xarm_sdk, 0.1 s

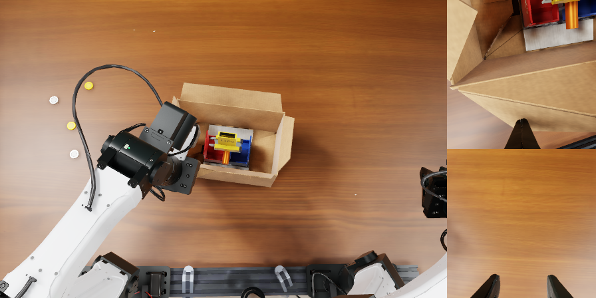R 199 -374 191, 77 2 -64, 1 -100 -1, 35. L 209 119 155, 14 -16 -98, -31 -95 11, 0. Camera 29 37 896, 30 -1 -95, -1 -100 0
right.set_servo_cartesian([198.5, -373.7, 190.9, -178.9, -49.9, 0.0])
right.set_gripper_position(322)
left.set_servo_cartesian([208.7, 119.5, 155.2, 173.3, -10.3, -16.7])
left.set_gripper_position(0)

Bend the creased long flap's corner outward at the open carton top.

right.set_servo_cartesian([198.5, -373.8, 190.9, -178.9, -49.9, 0.0])
right.set_gripper_position(328)
left.set_servo_cartesian([211.8, 116.3, 141.2, 174.1, -9.5, -16.0])
